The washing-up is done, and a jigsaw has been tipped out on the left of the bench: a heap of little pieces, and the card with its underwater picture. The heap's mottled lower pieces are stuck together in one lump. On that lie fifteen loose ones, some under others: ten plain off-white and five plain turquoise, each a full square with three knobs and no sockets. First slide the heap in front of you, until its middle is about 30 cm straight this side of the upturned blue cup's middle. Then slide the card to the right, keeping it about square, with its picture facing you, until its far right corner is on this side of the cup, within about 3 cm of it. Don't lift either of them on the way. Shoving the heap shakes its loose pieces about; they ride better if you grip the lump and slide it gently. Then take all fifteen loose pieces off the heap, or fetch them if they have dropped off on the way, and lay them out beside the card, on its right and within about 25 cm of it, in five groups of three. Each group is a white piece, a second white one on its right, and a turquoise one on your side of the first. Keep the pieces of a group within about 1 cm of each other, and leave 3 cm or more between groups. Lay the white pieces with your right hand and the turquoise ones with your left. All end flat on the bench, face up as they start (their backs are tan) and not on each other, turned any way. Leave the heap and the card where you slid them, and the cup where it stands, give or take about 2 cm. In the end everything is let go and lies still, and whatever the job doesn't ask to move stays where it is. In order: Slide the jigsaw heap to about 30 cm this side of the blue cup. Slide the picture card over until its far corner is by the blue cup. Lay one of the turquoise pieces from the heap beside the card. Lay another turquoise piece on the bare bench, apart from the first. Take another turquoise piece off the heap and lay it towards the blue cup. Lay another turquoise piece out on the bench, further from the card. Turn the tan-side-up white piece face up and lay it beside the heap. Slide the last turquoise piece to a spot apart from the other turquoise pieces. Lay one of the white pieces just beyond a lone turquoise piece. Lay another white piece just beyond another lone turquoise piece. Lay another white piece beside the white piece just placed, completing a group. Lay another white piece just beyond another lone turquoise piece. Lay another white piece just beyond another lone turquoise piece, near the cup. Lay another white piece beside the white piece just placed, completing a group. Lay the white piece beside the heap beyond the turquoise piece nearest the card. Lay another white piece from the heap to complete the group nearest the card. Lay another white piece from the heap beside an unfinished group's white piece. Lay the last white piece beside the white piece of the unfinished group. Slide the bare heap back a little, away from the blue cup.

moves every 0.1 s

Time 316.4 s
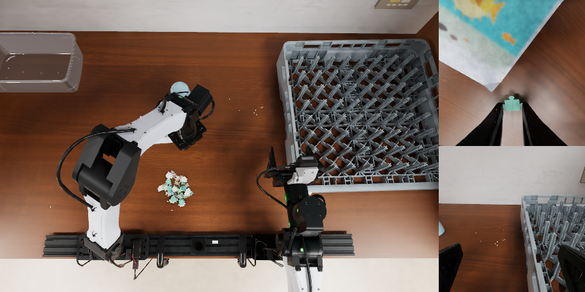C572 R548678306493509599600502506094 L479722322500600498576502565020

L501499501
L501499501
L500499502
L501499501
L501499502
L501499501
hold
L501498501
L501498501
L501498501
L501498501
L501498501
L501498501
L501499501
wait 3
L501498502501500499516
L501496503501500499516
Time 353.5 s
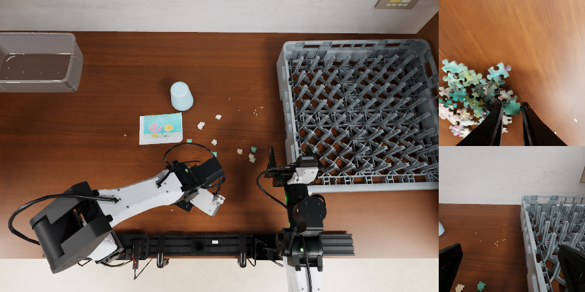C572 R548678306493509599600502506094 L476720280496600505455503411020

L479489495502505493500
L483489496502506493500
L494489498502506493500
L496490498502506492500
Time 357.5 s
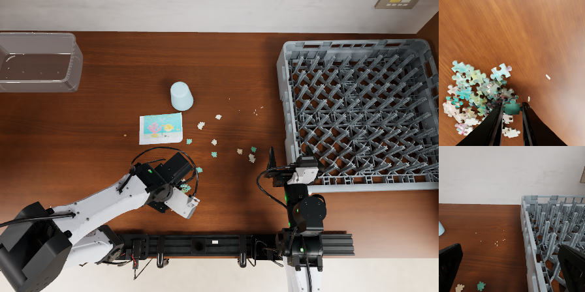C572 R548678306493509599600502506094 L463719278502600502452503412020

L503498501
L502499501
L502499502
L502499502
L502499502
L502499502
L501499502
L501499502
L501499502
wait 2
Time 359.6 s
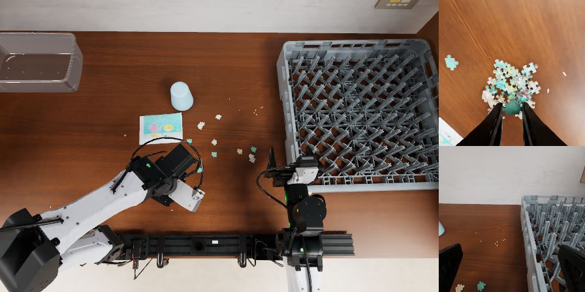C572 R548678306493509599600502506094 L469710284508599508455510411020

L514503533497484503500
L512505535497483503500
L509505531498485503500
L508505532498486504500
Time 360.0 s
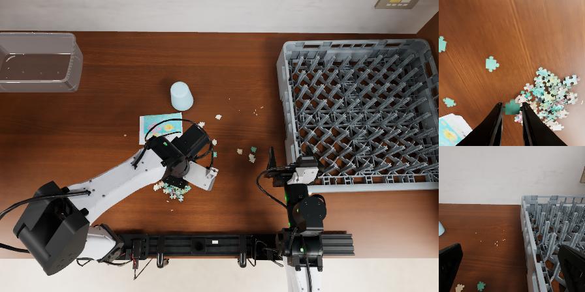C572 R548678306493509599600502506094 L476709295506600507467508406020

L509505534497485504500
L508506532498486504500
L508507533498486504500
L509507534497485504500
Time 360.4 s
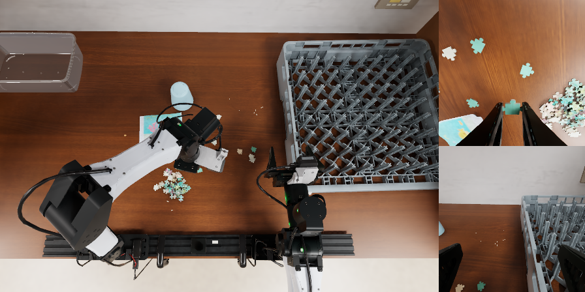C572 R548678306493509599600502506094 L483709305504600506478506403020

L508508533498486503500
L508508533498485503500
L509508534497485504500
L508509533498486504500
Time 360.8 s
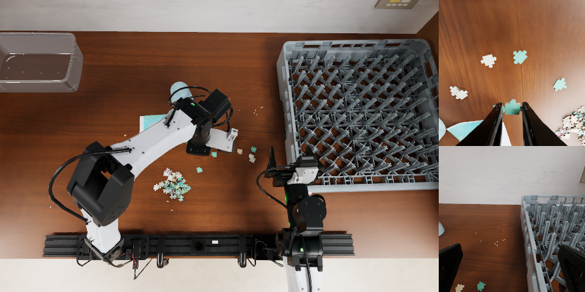C572 R548678306493509599600502506094 L489708316503600505490505401020

L508510534498486503500
L508510535497485504500
L508510533498486503500
L507513532498485503500
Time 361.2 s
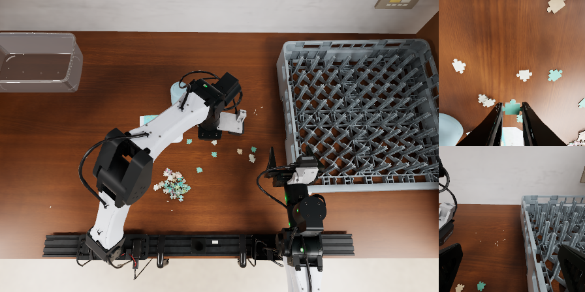C572 R548678306493509599600502506094 L495708327502600504501504400020

L505514528497485504500
L503515524497486503500
L499521517497487503500
L496524512497488503500
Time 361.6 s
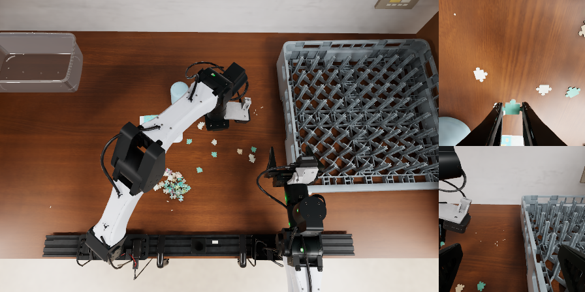C572 R548678306493509599600502506094 L499710334501600503512503401020

L495522507497491503500
L493523503497493503500
L492523501497495503500
L491524500497496503500
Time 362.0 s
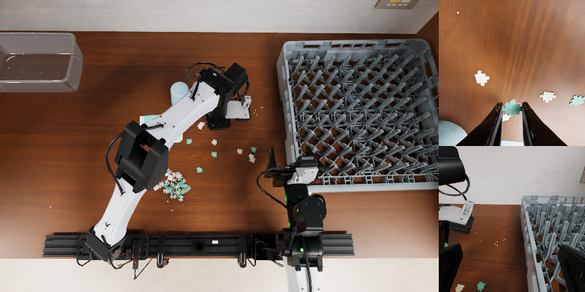C572 R548678306493509599600502506094 L500712335501600503517503401020

L491524500497497503500
L489527498496497504500
L488529496495497505500
L488530496495497505500
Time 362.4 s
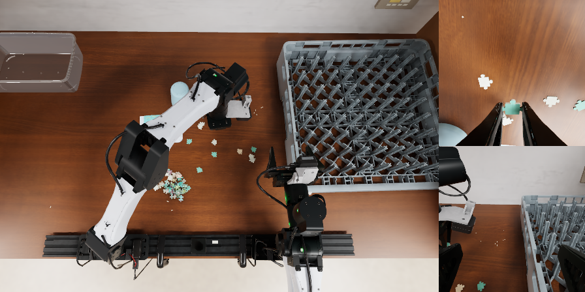C572 R548678306493509599600502506094 L500713336502600504517504402020

L488530496495497505500
L488529496496497505500
L488528496496497504500
L488526495495498505500
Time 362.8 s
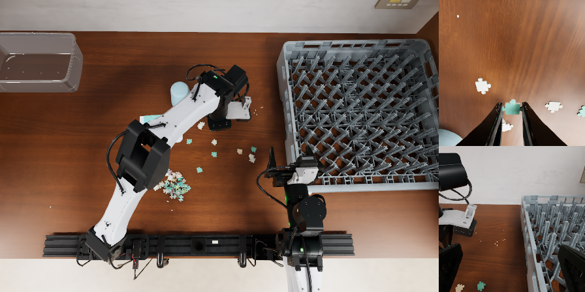C572 R548678306493509599600502506094 L500715336502600504517504402020

L488523495495498505500
L488522496496498504500
L488521496496498504500
L488521496496498504500
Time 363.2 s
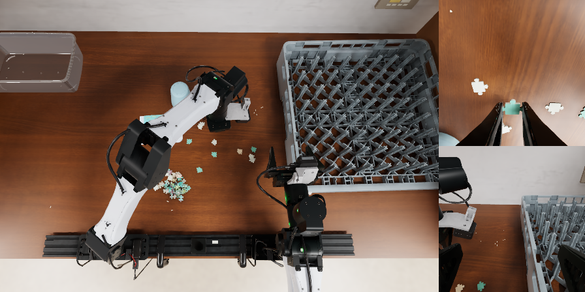C572 R548678306493509599600502506094 L499717335501600503518503402020

L490517497497498504500
L493512498498498503500
L497506499
hold
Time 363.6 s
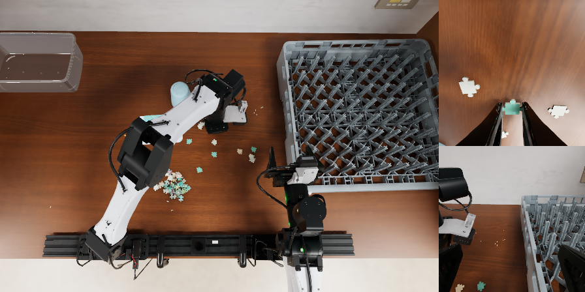C572 R548678306493509599600502506094 L497721334498600500519500402020

hold
hold
L500502500
L500504500
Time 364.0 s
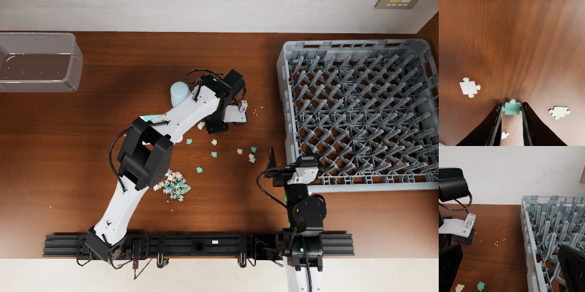C572 R548678306493509599600502506094 L497721335498600500520501402020

L500503500
hold
hold
hold
L501499501500501500516
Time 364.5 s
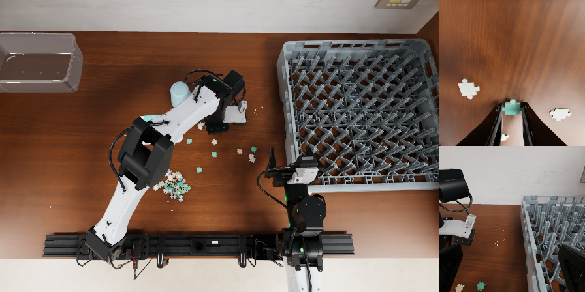C572 R548678306493509599600502506094 L497721335498600500520501402023

L501497502501500499516
L504487505502500498509
L506477508504500497500
L505474505504497497500
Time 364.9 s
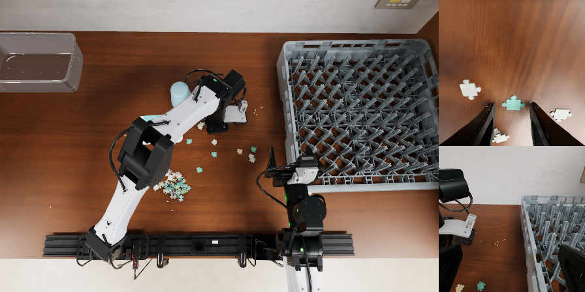C572 R548678306493509599600502506094 L498721335498600501520501402035

L504472501504493497500
L499473487503486497500
L495472473503480497500
L494470465503477497500
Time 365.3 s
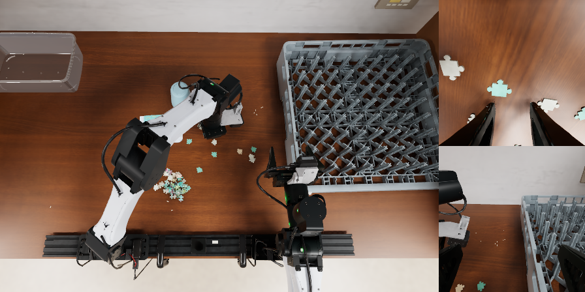C572 R548678306493509599600502506094 L494721329496600498534499406035

L496468464504475496500
L498471463505475496500
L497475461504474497500
L496477461503474497500
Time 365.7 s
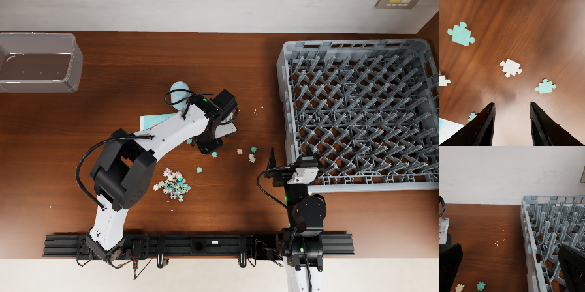C572 R548678306493509599600502506094 L490717316496600498556500417035

L496478462503473497500
L497480465504474496500
L498481469504477496500
L499483475504480496500
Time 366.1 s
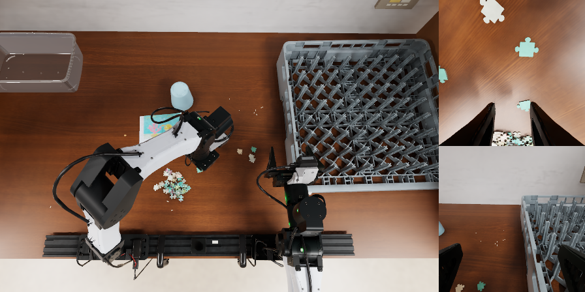C572 R548678306493509599600502506094 L486716304495600497574502433035

L501488482504484496500
L503493487504487496500
L503495489503490496500
L504492492503494497500
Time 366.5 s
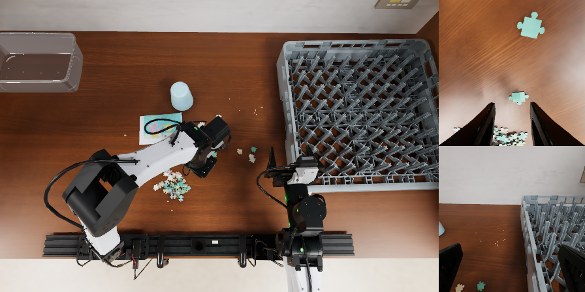C572 R548678306493509599600502506094 L484718299496600497583502444035

L505491496503497496500
L508491500504499496500
L507493500503500496500
L507492500503501496500
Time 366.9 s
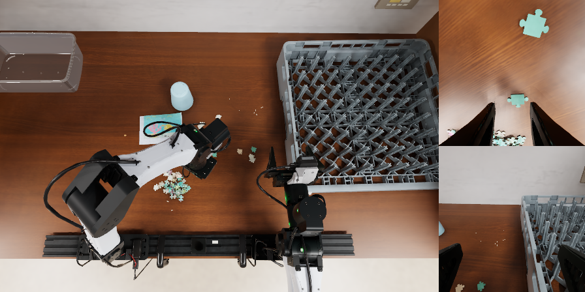C572 R548678306493509599600502506094 L485719299496600498584502446035

L506494499502501497500
L505496499502501497500
L505495499502501497500
L505494498
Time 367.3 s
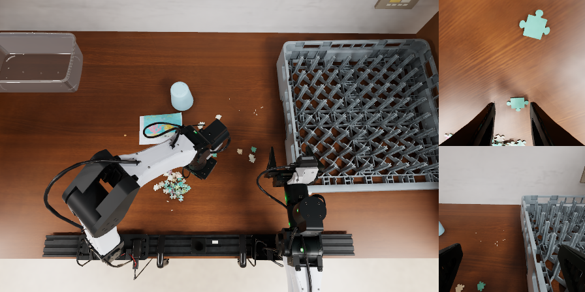C572 R548678306493509599600502506094 L485721299497600499584502446035

L505492498
L506492499502501498500
L505492499502501498500
L506492499502502498500
L505492499502502498500
L504492500
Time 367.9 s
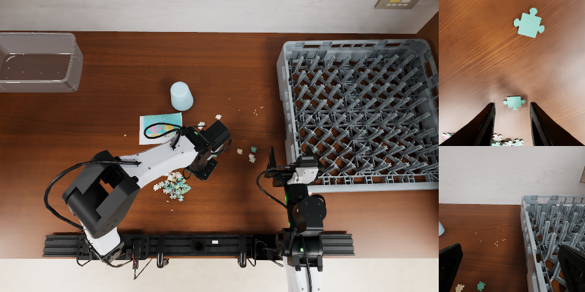C572 R548678306493509599600502506094 L486720298498600499584502446035

L503493501
L501496501
hold
hold
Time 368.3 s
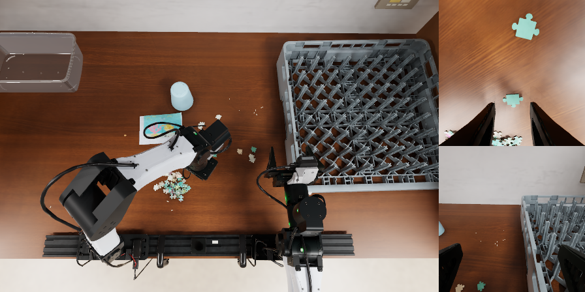C572 R548678306493509599600502506094 L486719299499600500584501446035

hold
L500503500500500500493
L500506499500500500493
L500506499
L499507498
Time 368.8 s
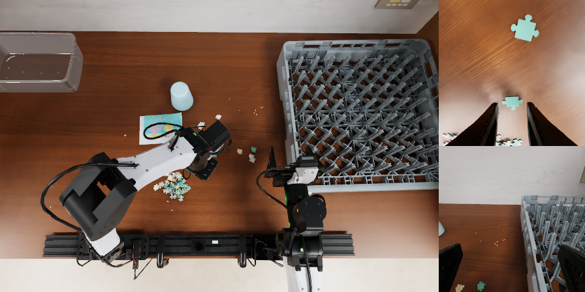C572 R548678306493509599600502506094 L486720299499600501584501446029

L499508499
L498509498
L498510498
L498509498
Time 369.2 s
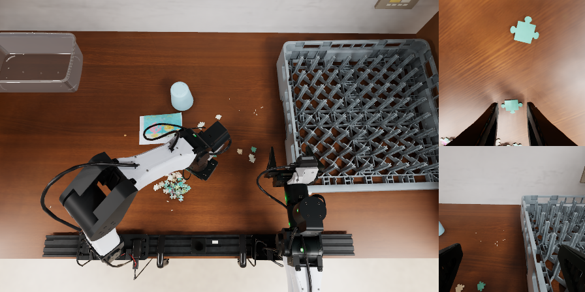C572 R548678306493509599600502506094 L487720299500600502584501446029

L498509498
L498509498
L498508498
L497508497
L497508498
L497508498
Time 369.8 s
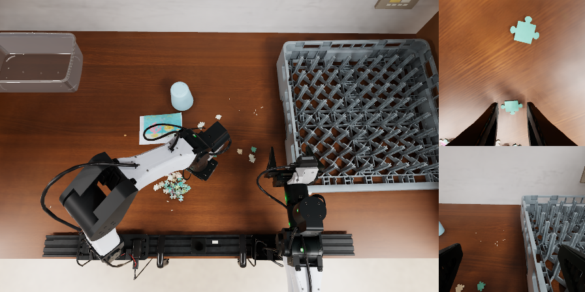C572 R548678306493509599600502506094 L487721299500600502584501446029

L498508498
L499506499
L499502500
L499502499
L500502500
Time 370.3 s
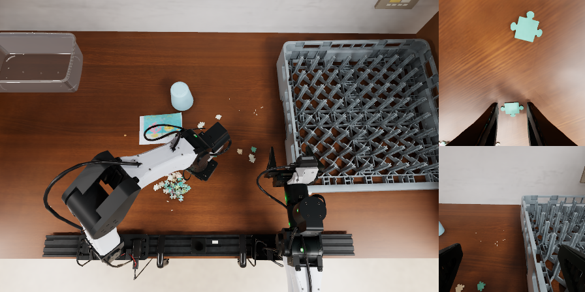C572 R548678306493509599600502506094 L486722299499600501584501446029

L499502500499500500489
L499502500499500500489
L499502500499500501494
L499502500
